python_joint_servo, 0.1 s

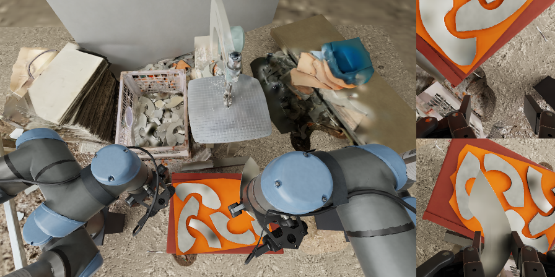R joints 11 -90 -94 -86 90 -104, 42 -45 411, 0 0 -100, -41 91 0, 34. L joints -139 -64 -129 -77 90 -279, 96 239 306, 0 0 -100, -75 66 0, 60. Camera -9 68 967, 40 -1 -92, -1 -100 0
right.servo_j([0.188, -1.563, -1.646, -1.507, 1.572, -1.820])
right.gripper.move(0.034)
left.servo_j([-2.432, -1.124, -2.245, -1.343, 1.568, -4.864])
left.gripper.move(0.060)

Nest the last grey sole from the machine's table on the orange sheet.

right.servo_j([0.225, -1.589, -1.776, -1.351, 1.571, -2.049])
right.gripper.move(0.000)
left.servo_j([-2.191, -1.007, -2.279, -1.429, 1.569, -4.624])
